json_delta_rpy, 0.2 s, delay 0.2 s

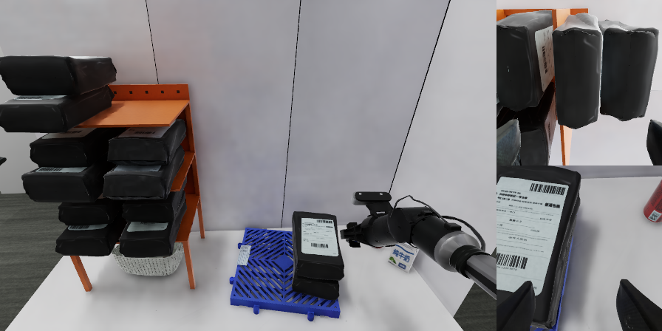R 391 -313 236, 68 -1 -74, -1 -100 1, 55. L 293 386 555, 99 -10 -1, 1 -1 100, 89. Camera -90 -22 683, 89 -2 -45, -3 -100 -1

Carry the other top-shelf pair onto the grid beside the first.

{"left": {"position": {"x": 28.8, "y": 3.6, "z": -1.3}, "rotation": {"roll": -0.2, "pitch": -0.3, "yaw": -1.6}, "grip": 0.90}}
